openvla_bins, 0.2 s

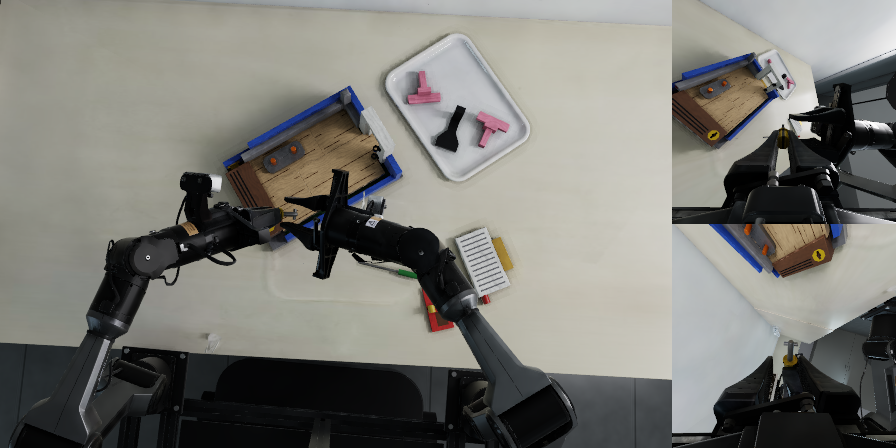R -67 -16 1056, -85 -25 47, -18 97 19, 35. L -103 -13 1051, 73 -27 63, 67 13 -73, 14. Camera 1315, 0 -14 -99

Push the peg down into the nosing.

142 131 119 128 128 128 90 128 128 128 128 128 128 0
